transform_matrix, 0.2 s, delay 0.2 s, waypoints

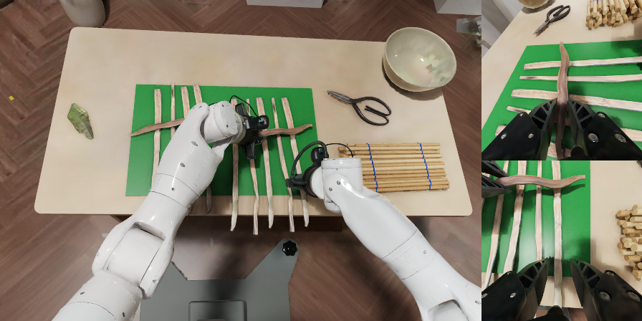R 436 -224 27, 33 3 -94, 13 -99 1, 33. L 563 -98 35, 31 -53 -79, -94 -25 -21, 15. Camera 150 11 890, 36 -7 -93, 3 -100 8
right matrix: 0.935 0.126 0.333 0.436 0.121 -0.992 0.035 -0.224 0.335 0.008 -0.942 0.027; gripper: 0.033
left matrix: 0.094 -0.945 0.313 0.563 -0.812 -0.255 -0.525 -0.098 0.576 -0.205 -0.791 0.035; gripper: 0.015

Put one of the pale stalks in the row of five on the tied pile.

right matrix: 0.938 0.126 0.323 0.434 0.121 -0.992 0.037 -0.222 0.325 0.005 -0.946 0.017; gripper: 0.000
left matrix: 0.093 -0.945 0.314 0.563 -0.816 -0.254 -0.520 -0.096 0.571 -0.208 -0.794 0.037; gripper: 0.000
